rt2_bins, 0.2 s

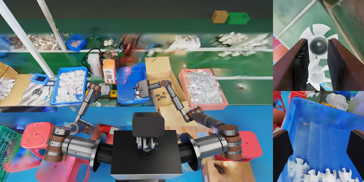R 533 48 161, 10 81 -58, 95 10 30, 58. L 520 421 34, 7 8 -99, 77 -64 0, 19. Camera -189 49 1273, 55 -1 -84, -1 -100 1

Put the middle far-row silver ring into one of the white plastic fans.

0 128 128 128 128 128 128 52 128 128 128 127 128 129 213
